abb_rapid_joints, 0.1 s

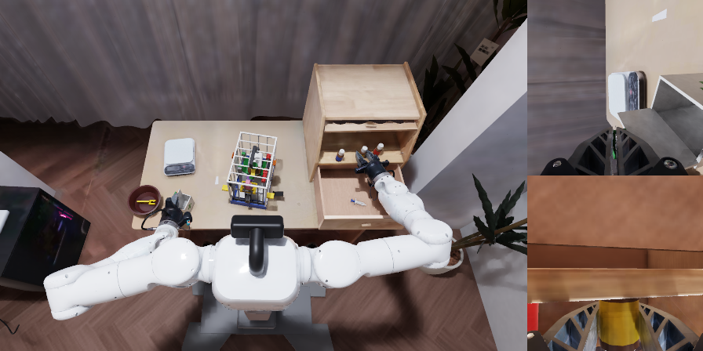R joints 8 -10 -49 -81 -86 27 -15, 536 -437 193, 93 25 -25, -26 97 0, 28. L joints -4 16 64 -129 15 32 31, 339 344 137, 94 4 -35, -35 -2 -94, 0. Camera -173 -10 1274, 48 -1 -88, 1 -100 1
T_ROB_R: MoveAbsJ [7.9,-10.0,-49.2,-81.3,-86.3,26.8,-14.6], vmax, fine, tool0;
T_ROB_R: g_MoveTo 28.2;
T_ROB_L: MoveAbsJ [-3.6,15.9,63.8,-129.1,14.6,32.1,31.1], vmax, fine, tool0;
T_ROB_L: g_MoveTo 0.0;

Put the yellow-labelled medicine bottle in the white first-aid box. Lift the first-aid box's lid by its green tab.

T_ROB_R: g_MoveTo 0.0;
T_ROB_L: MoveAbsJ [-2.5,17.0,63.5,-130.1,15.8,32.4,31.0], vmax, fine, tool0;
